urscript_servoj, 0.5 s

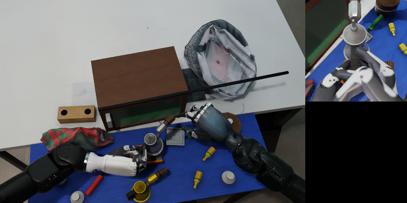R joints -34 -42 40 -9 -23 -2 -12, 461 -82 192, -1 95 -31, 49 28 83, 36, tips -75 84 152, -81 139 161, -83 101 130, -110 121 131, -97 103 84. L joints -60 47 -78 3 109 10 53, 404 36 141, 50 -57 -65, -77 -63 -4, 12, tips 65 102 153, 68 139 157, 74 111 130, 101 133 132, 88 112 84. Camera 140 38 957, 46 -5 -89, -11 -99 0
servoj([-0.5916, -0.7349, 0.7048, -0.1578, -0.4016, -0.0430, -0.2137]) # right
rq_move(145) # right
set_thumb([-0.075, 0.084, 0.152]) # right
set_index([-0.081, 0.139, 0.161]) # right
set_middle([-0.083, 0.101, 0.130]) # right
set_ring([-0.110, 0.121, 0.131]) # right
set_little([-0.097, 0.103, 0.084]) # right
servoj([-1.0472, 0.8137, -1.3543, 0.0570, 1.9066, 0.1746, 0.9234]) # left
rq_move(220) # left
set_thumb([0.065, 0.102, 0.153]) # left
set_index([0.068, 0.139, 0.157]) # left
set_middle([0.074, 0.111, 0.130]) # left
set_ring([0.101, 0.133, 0.132]) # left
set_little([0.088, 0.112, 0.084]) # left

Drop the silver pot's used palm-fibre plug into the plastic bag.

servoj([-0.7023, -0.7553, 0.7475, -0.1321, -0.3642, -0.0324, -0.0681]) # right
rq_move(153) # right
set_index([-0.081, 0.140, 0.161]) # right
servoj([-1.0166, 0.8016, -1.2968, 0.0668, 1.9332, 0.1443, 0.9527]) # left
rq_move(255) # left
